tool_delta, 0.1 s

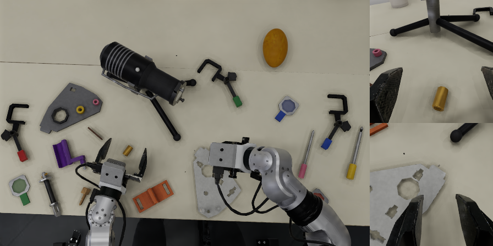R 80 776 121, -55 81 20, 11 -17 98, 31. L -141 791 141, 24 24 94, 96 9 -27, 82. Camera 840, 0 97 25, 100 0 0

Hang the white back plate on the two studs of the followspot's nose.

R502475498513489484499
